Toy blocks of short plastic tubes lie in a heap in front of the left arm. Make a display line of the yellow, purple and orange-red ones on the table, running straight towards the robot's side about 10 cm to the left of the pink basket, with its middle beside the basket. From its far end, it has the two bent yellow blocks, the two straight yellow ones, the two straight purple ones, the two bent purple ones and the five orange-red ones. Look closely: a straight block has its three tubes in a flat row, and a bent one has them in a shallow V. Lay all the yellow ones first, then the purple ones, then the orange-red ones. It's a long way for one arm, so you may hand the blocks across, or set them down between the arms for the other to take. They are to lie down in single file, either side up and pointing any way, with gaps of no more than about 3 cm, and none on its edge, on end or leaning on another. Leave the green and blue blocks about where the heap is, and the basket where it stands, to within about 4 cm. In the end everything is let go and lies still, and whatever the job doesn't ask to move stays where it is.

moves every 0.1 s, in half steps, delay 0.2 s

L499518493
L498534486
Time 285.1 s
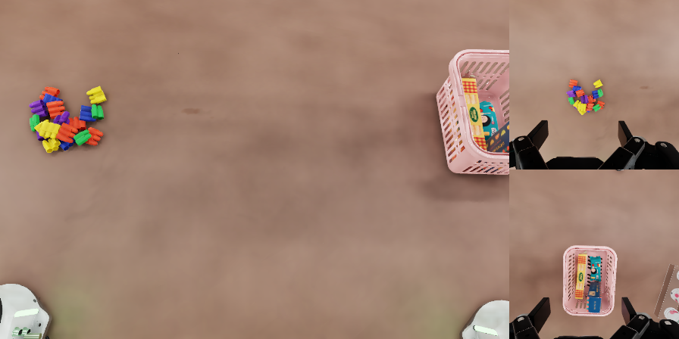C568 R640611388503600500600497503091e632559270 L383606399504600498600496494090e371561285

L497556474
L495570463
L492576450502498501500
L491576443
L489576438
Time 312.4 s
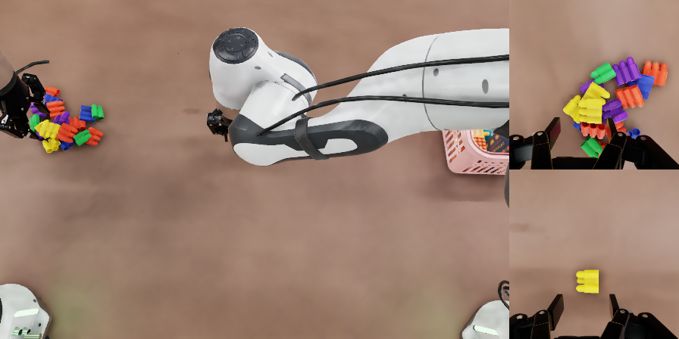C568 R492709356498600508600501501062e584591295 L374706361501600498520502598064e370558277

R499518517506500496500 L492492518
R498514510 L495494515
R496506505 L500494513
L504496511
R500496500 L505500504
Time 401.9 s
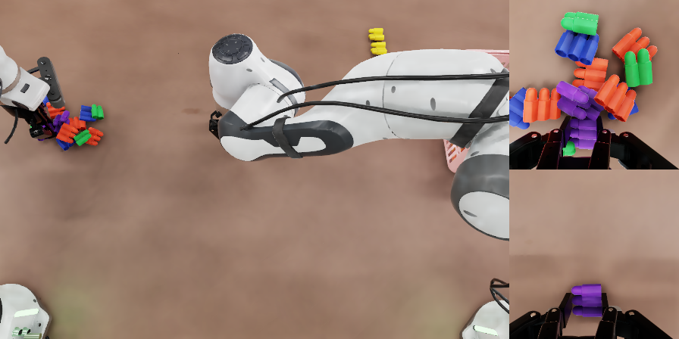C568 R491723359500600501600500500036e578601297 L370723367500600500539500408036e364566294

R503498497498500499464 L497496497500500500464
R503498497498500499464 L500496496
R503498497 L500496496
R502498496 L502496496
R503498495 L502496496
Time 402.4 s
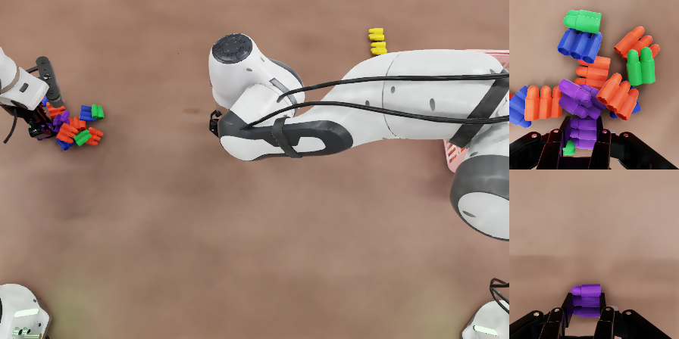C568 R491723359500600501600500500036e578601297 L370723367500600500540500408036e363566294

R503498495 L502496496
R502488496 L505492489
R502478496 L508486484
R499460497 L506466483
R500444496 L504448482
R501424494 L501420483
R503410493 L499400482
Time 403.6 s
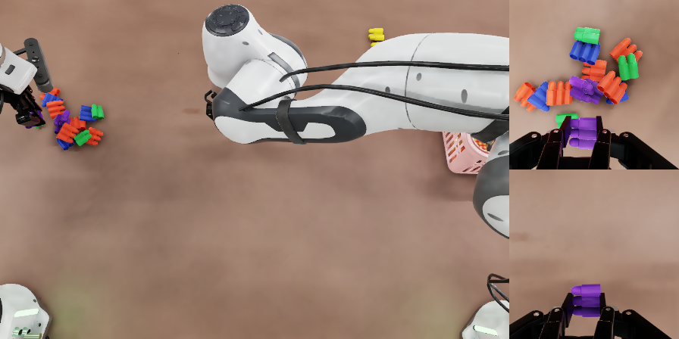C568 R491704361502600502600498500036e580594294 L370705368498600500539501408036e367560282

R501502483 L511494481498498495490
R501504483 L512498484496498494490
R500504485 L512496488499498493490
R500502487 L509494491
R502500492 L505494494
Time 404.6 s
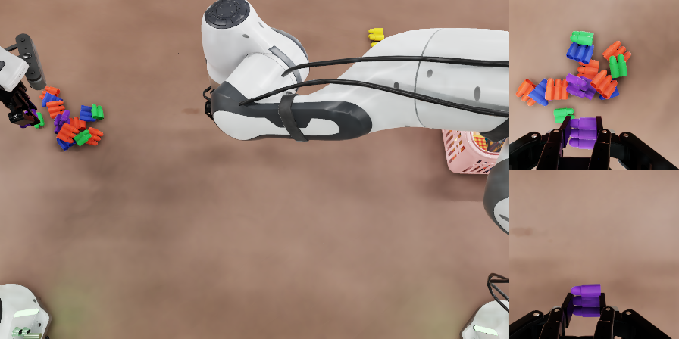C568 R491703359501600500600499500036e581592293 L371702365500600500540500408036e369558276

hold
hold
hold
hold
hold
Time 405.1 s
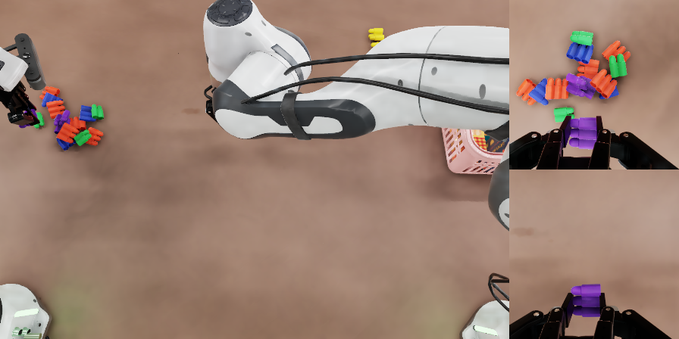C568 R492702358500600500600500501036e582591293 L370702365500600500540500408036e369558275

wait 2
R518502508 L526502501498498499490
R536504517 L548504500498494499490
R560504523 L575506500500488500490
R575504528 L590508502500482500490
R582502527 L594510502500478500490
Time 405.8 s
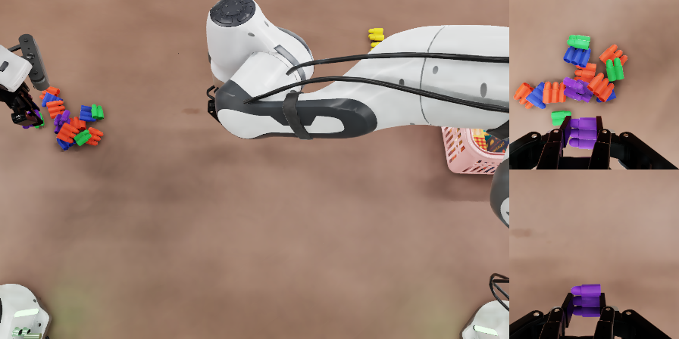C568 R494703360500600500600500500036e584590293 L375702364500600500540500409036e370558275

R585500526 L593512504499476502490
R584500524 L591512505499474502490
R582500523 L591514509499472502490
R580502522 L591516513499472502490
R579502524 L591518518499472502490
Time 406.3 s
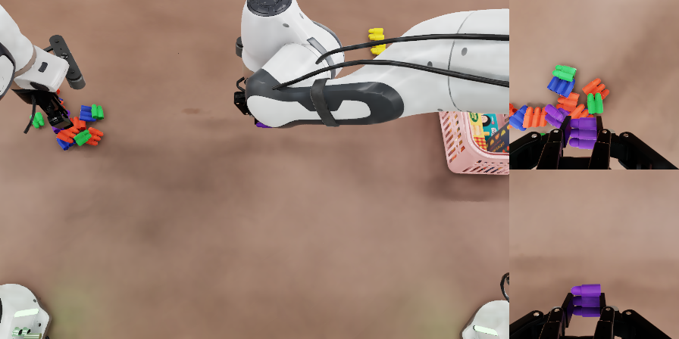C568 R509704366500600500600500500036e590586295 L394702362501600500553499415036e373558275

R579502524 L590520520499472502490
R581502524 L589522522499470502490
R580502526 L589522522499470502490
R580500526 L592520521499468502490
R579500525 L594520521498468504490
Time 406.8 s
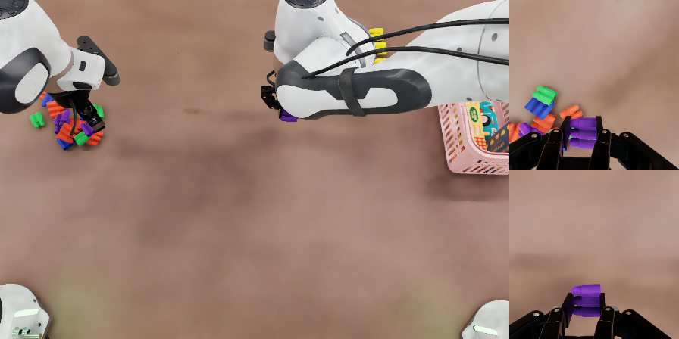C568 R524705371500600500600500500036e596582295 L411703361502600500568499426036e376559278

R577500525 L594520521500468504490
R577500525 L595520522500468504490
R576500526 L595522522501466503490
R576500526 L594522521499466502490
R578500527 L593524523499466502490
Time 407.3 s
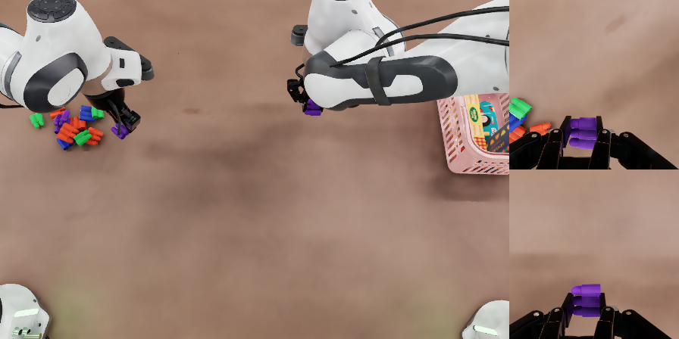C568 R539707377500600499600500500036e602579296 L431704360501600500582499443036e380562284

R576500526 L593524523500466504490
R576500526 L592524525500466504490
R575498528 L594524526500468504490
R575498528 L593526528500468504490
R575498528 L591526527502468505490
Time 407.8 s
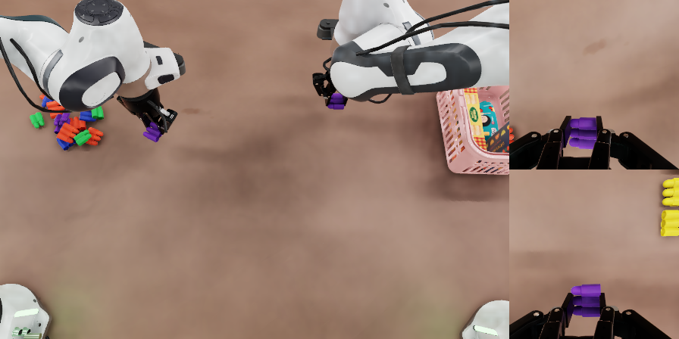C568 R554708382500600499600500500036e607577297 L449704359502600499592498462036e386565290

R575500528 L590528529502468505490
R575500528 L593530528502470505490
R575500528 L592530530502470505490
R572500529 L592530530502472505490
R572500529 L594530530503472503490
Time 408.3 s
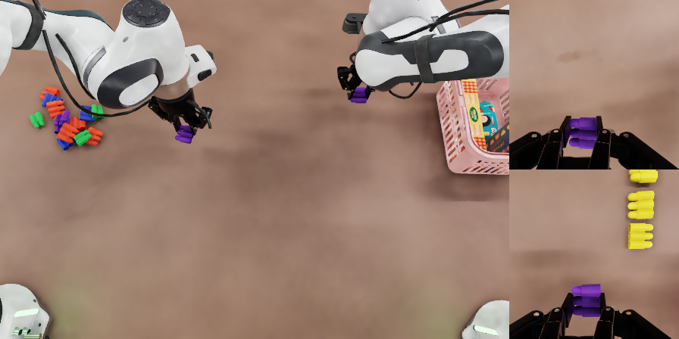C568 R567709386500600499600500500036e611576298 L464705358502600498598498478036e392569294

R572504529 L594532530505474504490
R572506529 L591534531504476506490
R566516529 L589542531504478506490
R558524527 L584546532504480506490
R538522522 L561546535504484506490
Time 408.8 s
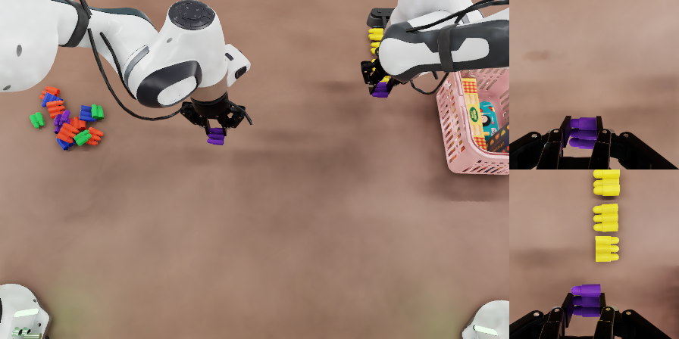C568 R581710391500600500600500500036e615576299 L482706357502600498600497493036e400575298

R520534518503498499490 L542556537506488505490
R506542516 L526562539508490506490
R500544513 L518562537508492506490
R500544513 L513560535507494503490
R500538515 L511556534507496503490
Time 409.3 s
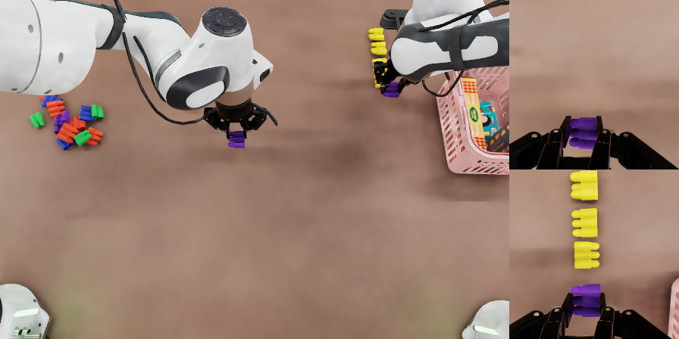C568 R587714392500600500600500500036e617577301 L490711357501600497600499499036e406581301

R501532516 L509554533508496502490
R501528518 L506550534510496502490
R501522518 L507542532510496502490
R501522518 L506542529507498503490
R500522515 L505542527507498503490
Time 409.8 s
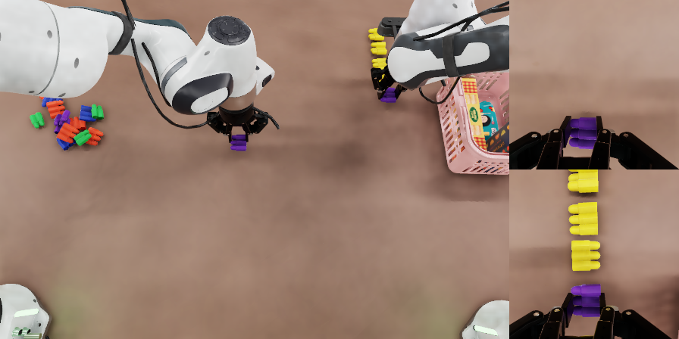C568 R587718392500600500600500500036e617579303 L491716358501600497600499500036e408585303

R500524515501498498490 L505544527505498503490
R500522515 L505542527505498503490
R500520515 L505538527507498503490
R500516515 L506532529508498502490
R499512517 L506530529508498502490
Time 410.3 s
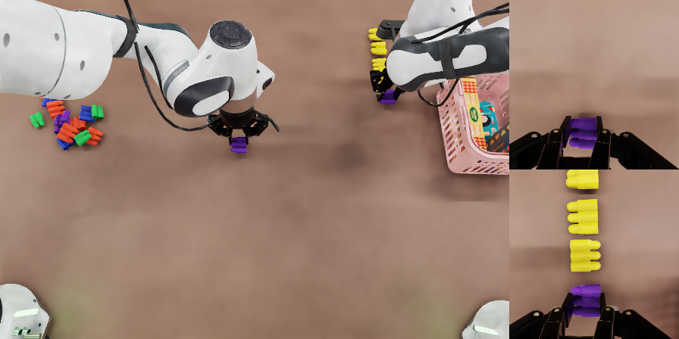C568 R587720392500600500600500500036e616580304 L491719357501600496600499500036e409586304

R499510517 L504528529508498502490
R499510517 L504528529508498502490
R499510517 L504526524505498503490
R500508515 L506520516
R499506513 L505510509
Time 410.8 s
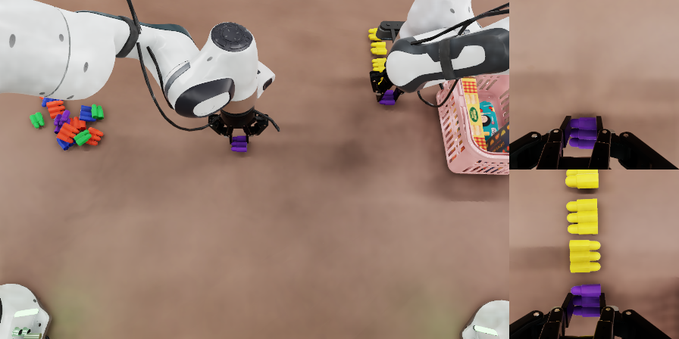C568 R587721392500600500600500500036e616581304 L491721360500600499600500500036e409588305

R498504508 L503502503
R499500502
L496498498
R502498496 L495498497
R504498495 L495498497
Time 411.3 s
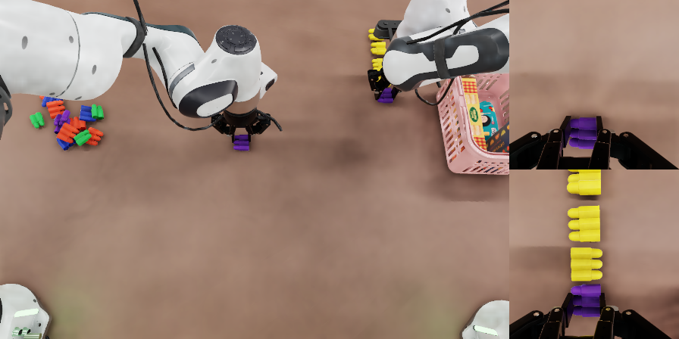C568 R586722394500600501600500501036e615582305 L492723361500600500600500501036e410590306

R504498495 L495498497
R504498495 L495498497
R503498495 L495498497
R503498495 L495498497
R503498495 L495498497
R503498495 L495498497
R503498495 L495498497
R503498495 L495498497
R502498496 L495498497
R502498496 L495498497
R502496496 L495498497
R502496496 L495498497
R502496496498500499515 L495498497
R502494496498500499515 L496498498
R501494498500500500515 L497498497500500500515
R500494500500500500508 L499498497500500500515
R499494502 L499498497501500498515
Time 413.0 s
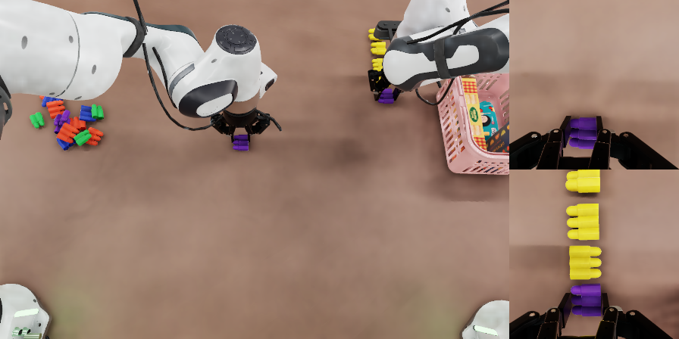C568 R587722394501600500600499501051e615582305 L492723361500600499600500501036e410590306

L501498498501500498510
L503494499
L505494503
L505494503
L505498503
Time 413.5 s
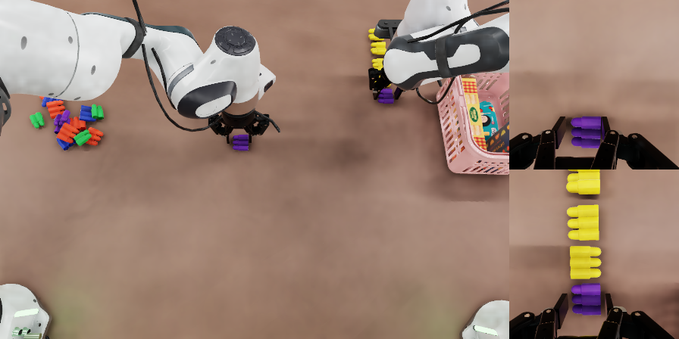C568 R587721394501600500600499501051e615582305 L491723361499600499600501501051e410589306

L504500500
L503502499
hold
R498484499 L502478501
R498466499 L502454501
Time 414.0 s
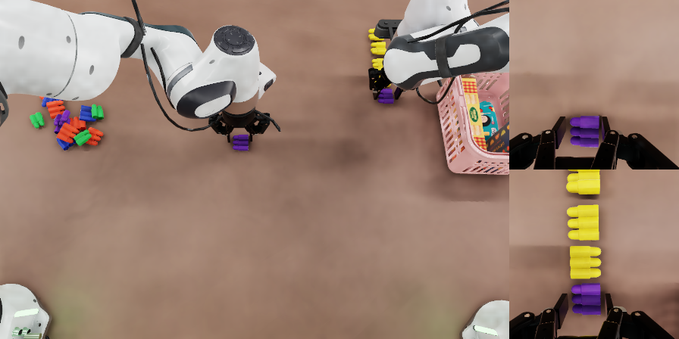C568 R587721394501600500600499501051e616581304 L491722361500600500600500501051e409588305

R493442497 L488430501
R486424496 L472416498
R465428486501500503511 L445426494496498500515
R446442479501502503511 L424444493495498497515
R432466471499502502510 L410466489494498495514
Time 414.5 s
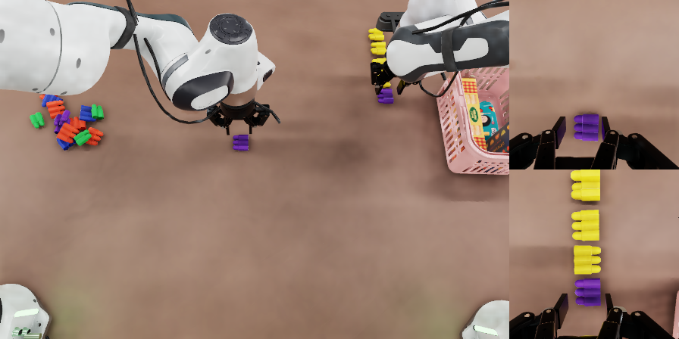C568 R585711394501600500600499502057e615578301 L488711364501600503600499502059e405583303

R423484466 L404482488494496495500
R419498465 L408490490495496491500
R418502467 L412492490496496489500
R422502468 L416492492496496489500
R423502471 L417490493496496489500
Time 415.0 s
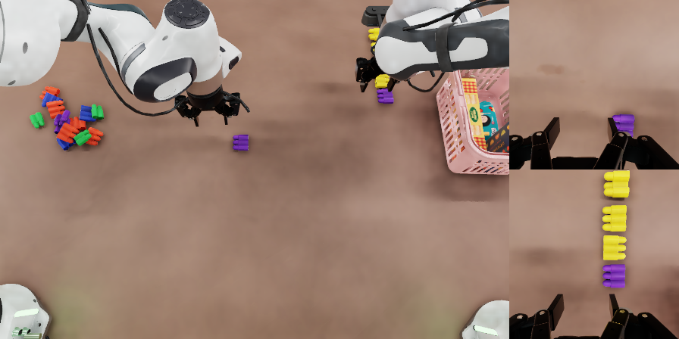C568 R571707388500600500600500503062e613576297 L470709365503600502600497505066e396574299

R424502474 L418488495497496488500
R423502475 L420486496499494488500
R422502477 L418486497500494487500
R420502478 L419486498500494487500
R418502482 L419486498500494487500
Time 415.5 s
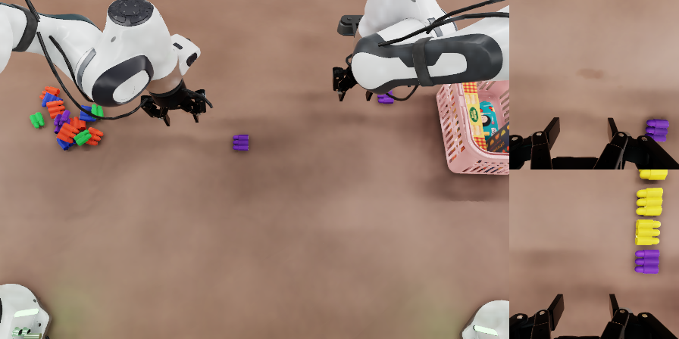C568 R559707382500600499600500503062e609576296 L454709366507600502599492509066e388569296

R417504484 L419486500500494487500
R416506485 L420486502501494487500
R414510486 L421484503501494487500
R413512488 L422484506501494487500
R410516489 L422484506501494487500
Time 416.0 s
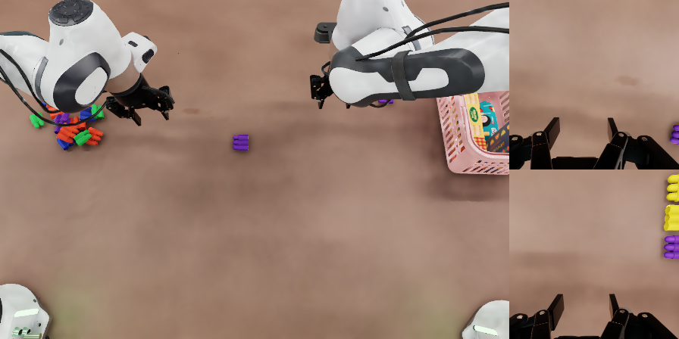C568 R546705376500600500600500503062e604576294 L436709367514599503598486514066e381565292

R410518489 L423484508501494487500
R410518489 L423484508501494487500
R408518488 L423484508502494486500
R408516488 L424482511504494486500
R408516488 L424482511503494488500
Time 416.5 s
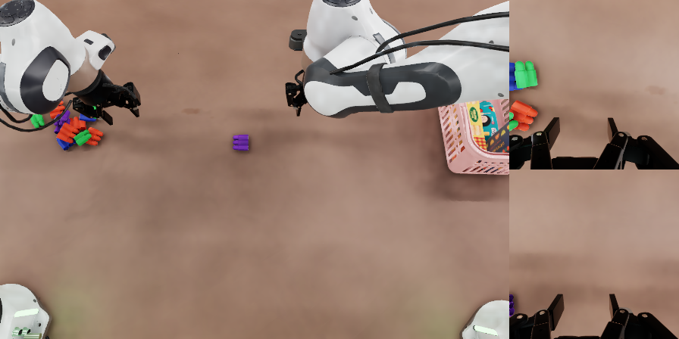C568 R532705370500600500600500503062e599578293 L419709368520598504596480519066e375563288

R408516488 L426482512503494488500
R407518488 L428482513503494488500
R407518488 L428482513503494488500
R405520487 L428482513503496488500
R405520487 L428482513501496487500
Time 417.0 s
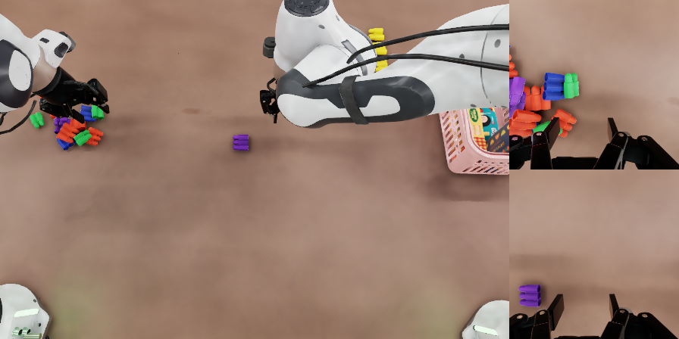C568 R516705365500600500600500503062e593582293 L399708370525597508593474524066e370562286

R406522485 L428482513501496487500
R409522487 L430482514501496487500
R428522493 L455482512501498489500
R435522497 L465482513501500489500
R443524500 L475484515501500489500
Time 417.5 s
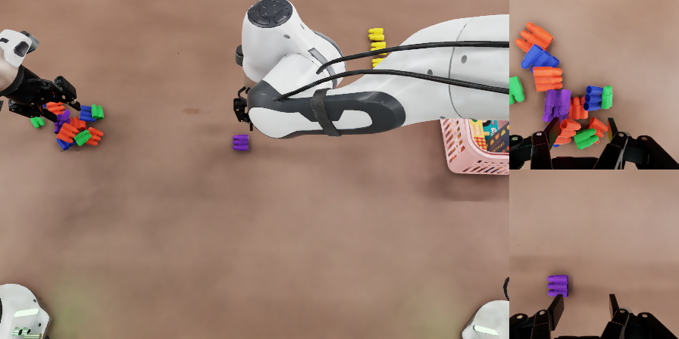C568 R504705360501600500600499503062e588586293 L384709371528596509592471527066e367561285

R447522500 L478482519501500489500
R450522499 L480482519502500490500
R460522501 L493482521502502490500
R464524501 L498484523502502490500
R467526500 L502488523502502490500
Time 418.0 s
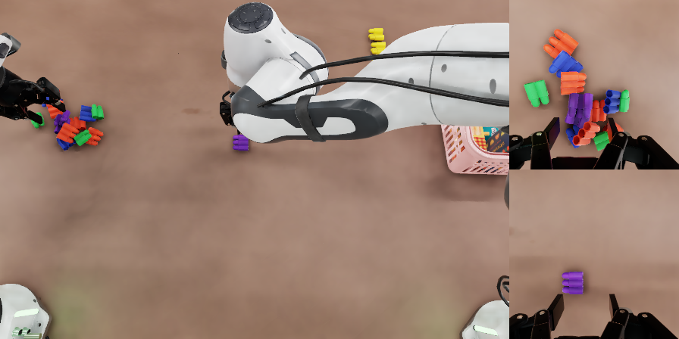C568 R498706359501600500600499502062e585589293 L377709370528595509591470529066e365561284

R469528501 L502492525502502490500
R467530500 L500494524501502489500
R465530499 L498498523501502489500
R467530500 L499500526501502489500
R469526501 L505500527501502489500
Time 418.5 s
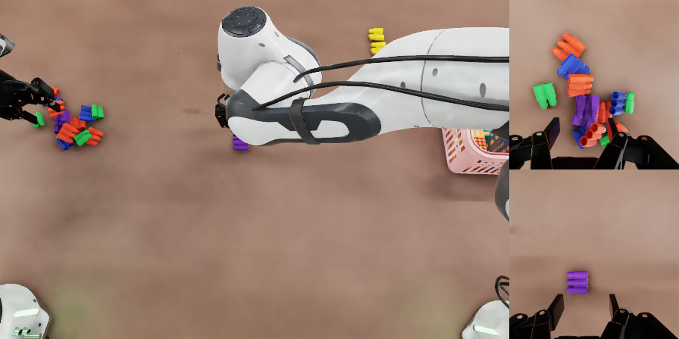C568 R496708358501600500600499502062e583591293 L374709370529595510591470528066e364561284

R474522503 L510498527501502489500
R476518504 L513498528501502489500
R479518503 L515498529501502489500
R480518504 L515498529501502489500
R481518502 L515498529501502489500
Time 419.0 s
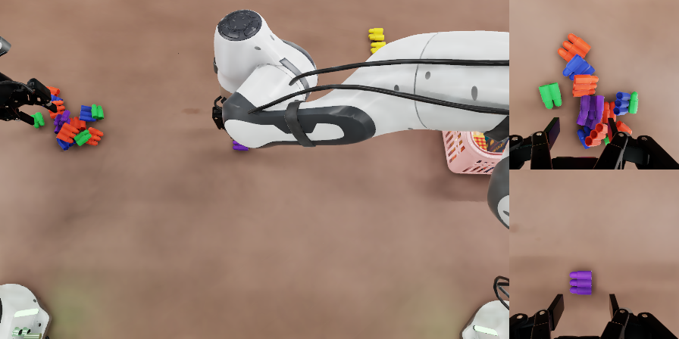C568 R495709358500600500600500502062e582592294 L373709370529595510591470529066e363561285

R486514502 L512500527502502492500
R492508503 L508502521501500494500
L506504511
R502494501 L503502503
R504492500
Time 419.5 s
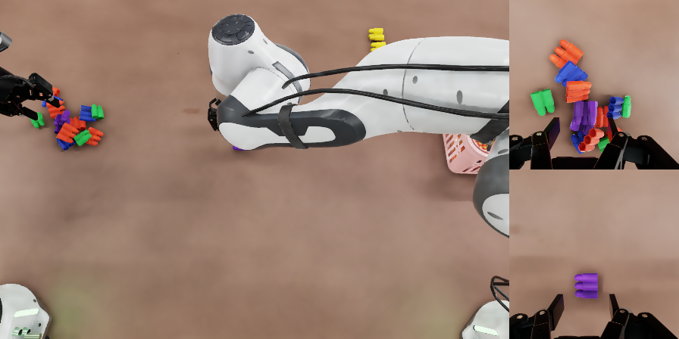C568 R492712359500600500600500501062e580595294 L375709373533594510590466528066e363562287

R505494498 L500496496
R505496498 L500496496
R506496496 L500496496
R506496496 L500496496
R506496496 L500496496
R506496496 L500496496
R506496496 L500496496
R506496496 L500496496
R506498496 L500496496
R505500498 L500496496
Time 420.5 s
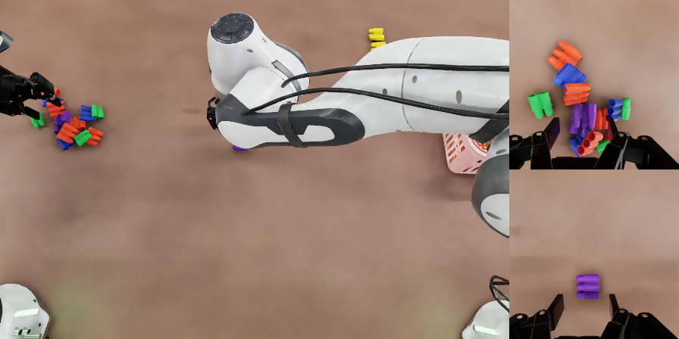C568 R492711359500600500600500501062e580595294 L375710374533594510589465528066e362563288

L500496496
L500496496
L501498494
L501498494
L502500496
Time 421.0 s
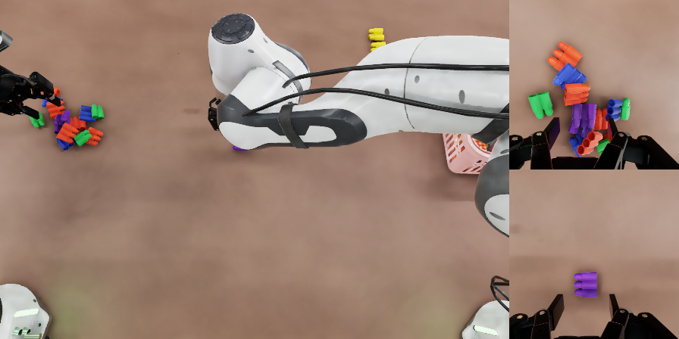C568 R493711358501600500600499501062e581594294 L375709373533594510590465528066e362563287

hold
hold
hold
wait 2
R493514506502502501500 L503512508502502501490
R489528510504502502500 L505526513502506501490
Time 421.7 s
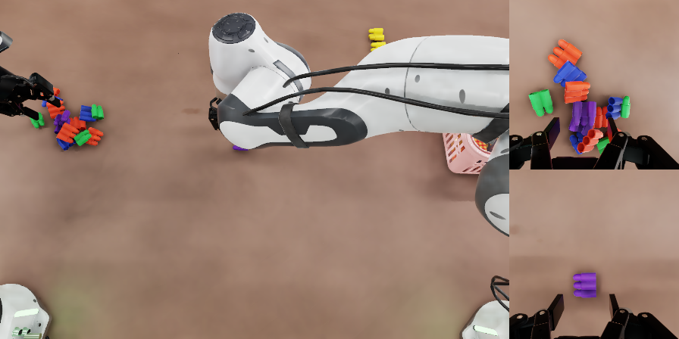C568 R493711358501600500600499501062e581595294 L375709373533594510590466528066e363562287

R489542510 L509538518504506502490
R489556510 L510550522504506502500
R490562508 L510558522
R490560508 L511558523
R489548504 L512552517500500500500
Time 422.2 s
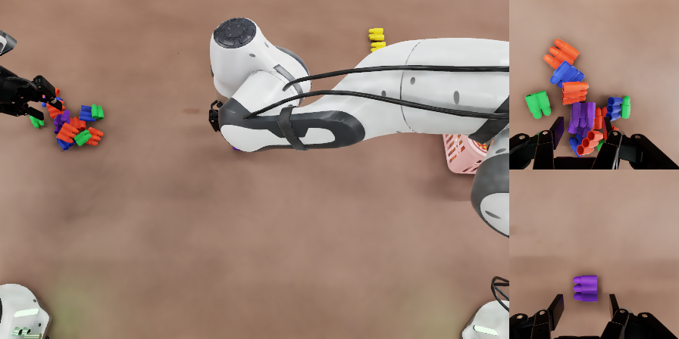C568 R493715359500600500600500500062e580596295 L376712373532594510591466525056e362563289

R490538502500502500500 L514544513499500497500
R489526504 L510532516
R489516506 L508524521
R486512507 L504518524
R486512507 L504516524
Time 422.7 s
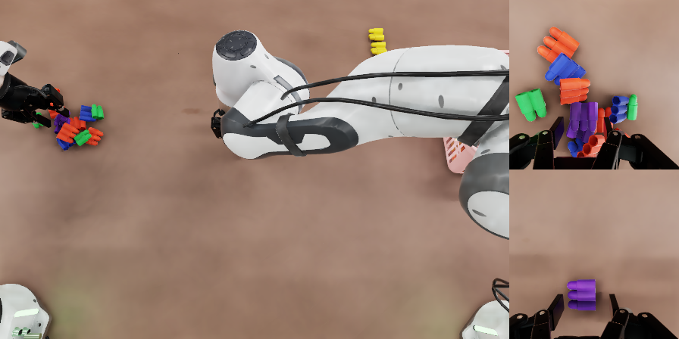C568 R493721358501600499600499500062e579599296 L378717371533594508591467526056e361565293

R486512507 L504518524
R486512507 L502518523
R486512507 L503518521
R488510508 L501514516
R491508505501502498460 L500510509501500498460
R496504505501502498460 L498502504500500500460
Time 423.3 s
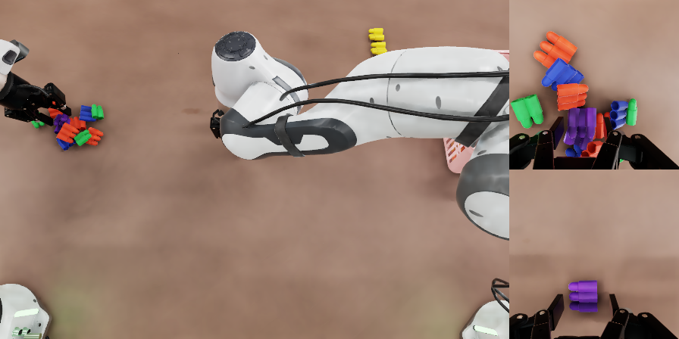C568 R492722358500600500600500500062e578600296 L378719374533594509591466525056e361567295

R499500502500500500460 L498496499500500500460
R503496499500500500460 L497494497500500500462
R505496498498500499464 L496494494500500500462
R506496496498500499464 L496494494500500500462
R506496496498500499464 L498496495
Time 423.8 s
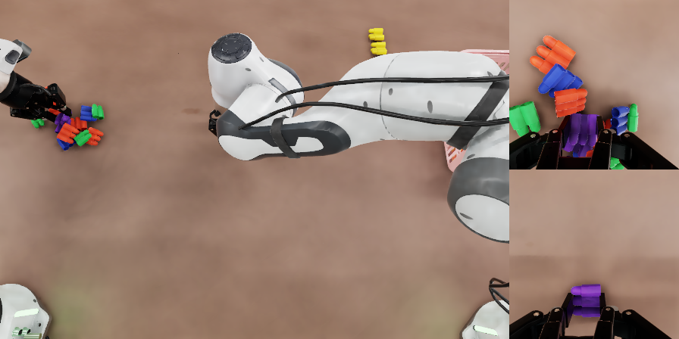C568 R491723359500600501600500499036e577602296 L379720375533594509590465525038e360568296

R506496496 L499496493
R506496496 L501496494
R506496496 L501496494
R506496496 L501496494
R503486497 L499488493
R503478497 L499480493
R503460497 L499466493
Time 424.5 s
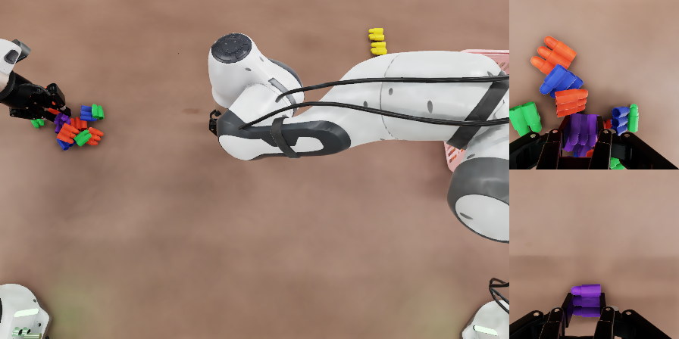C568 R491722359501600500600499499036e578601296 L378719375533594509590465525038e360567295

R502444496 L500452491
R502426496 L500436491
R501412494 L498426490
R502406492 L497418488
R501406489 L493416486
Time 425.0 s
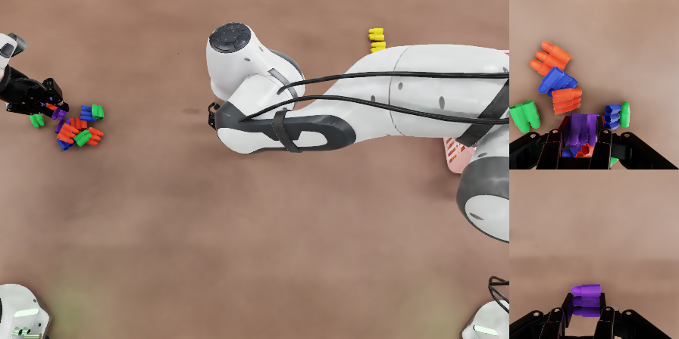C568 R492712360501600501600499499036e579597295 L379711376535593510590464523038e362564290

R499436488 L492440485496498505490
R498466486 L488464483496498505490
R496490485 L486488483495498506490
R496504485 L487500485493498506490
R496506485 L488504488493498506490
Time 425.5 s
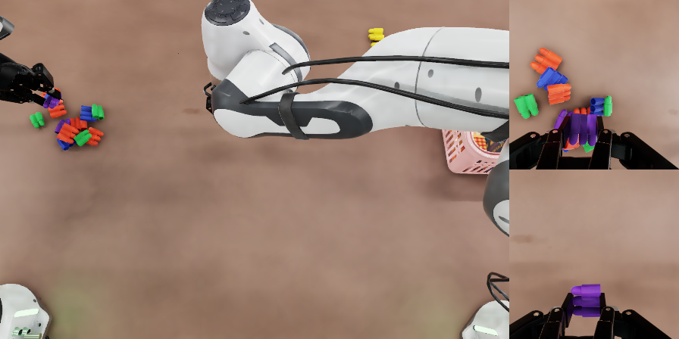C568 R492701361502600502600498499036e581592293 L380702376535593511590463523038e365561283

R496506485 L486502491496498505490
R495506487 L490500493
R497502492 L494500495
L499498497
hold
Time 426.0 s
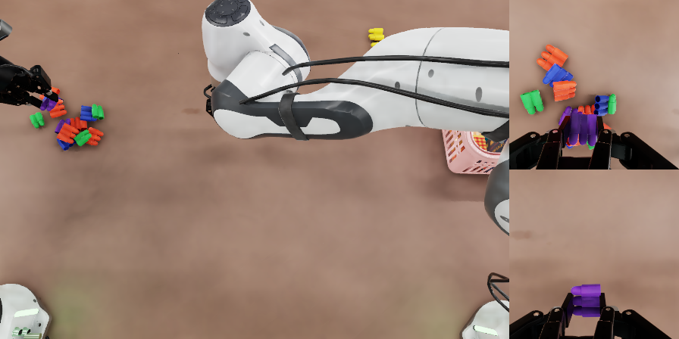C568 R492702359501600500600499498036e581592293 L378702375534594510590465525038e365560283

L503496499
L503496499
hold
hold
hold
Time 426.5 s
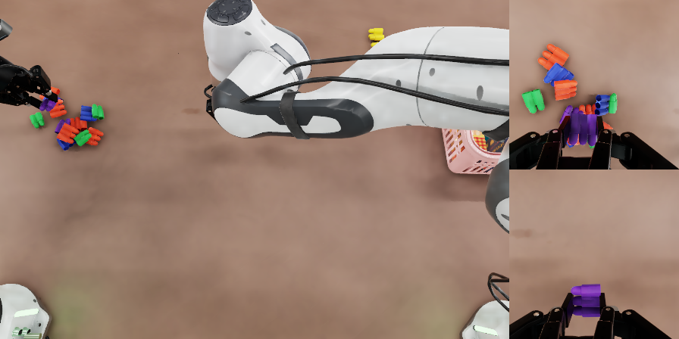C568 R492702359501600499600499499036e582592293 L378702374533594509590465525038e365560282

hold
hold
hold
R520500505 L525502498499496502490
R540502510 L548504496498492504490
R561504515 L572504492499486506490
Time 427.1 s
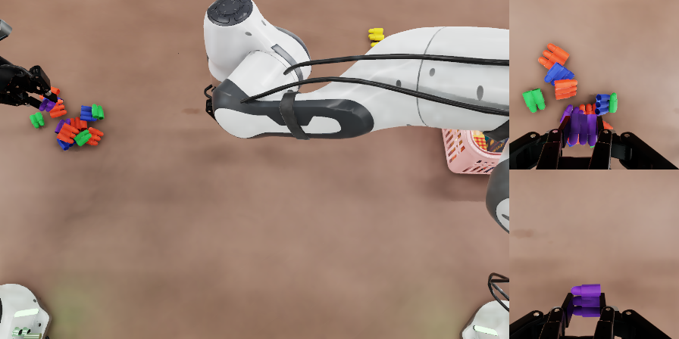C568 R492702359500600500600500499036e583591293 L378702374533594509590466526038e366560282

R577504518 L586506491501482512490
R585504517 L591506489502478514490
R587502516 L589504488504476515490
R586502514 L586504489504472515490
R584502513 L585504489504470515490
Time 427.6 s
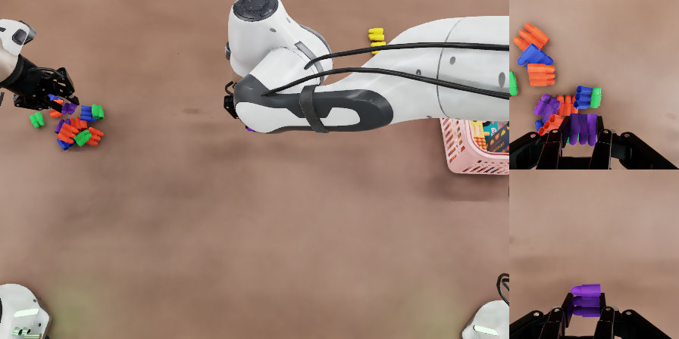C568 R504703363500600499600500499036e588587293 L394703372527596511588471537038e370560281

R584502513 L584504490504468515490
R584502515 L586502491504468515490
R584502515 L587502494505466513490
R583502516 L586504496505466513490
R582502518 L589506497505464513490
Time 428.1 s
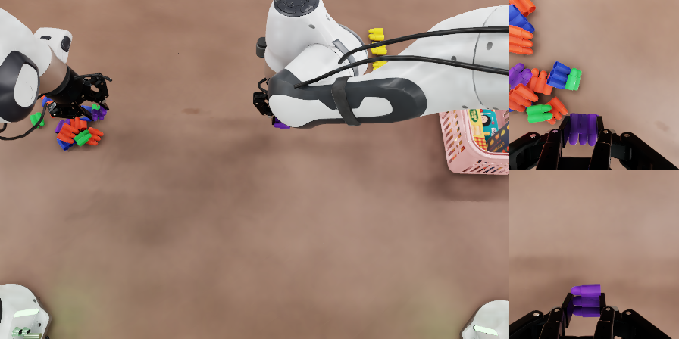C568 R519705366500600499600500499036e595581293 L411704368513598515582481555038e376560280

R582502518 L592508501505464513490
R582500518 L597508505502464514490
R581500520 L600512509500464515490
R581500520503498499490 L602518512498462514490
R579500519 L606524514498462514490
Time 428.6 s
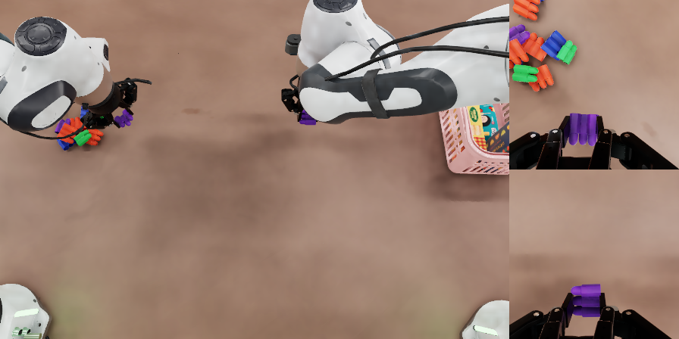C568 R535706369500600499600500499036e601577292 L426702364497598519567488573038e381560280

R579500519 L608530515498462514490
R579500519 L608532515498464514490
R578498521 L610534514498464514490
R578498521 L610534514497464516490
R578498523 L611536512497466516490
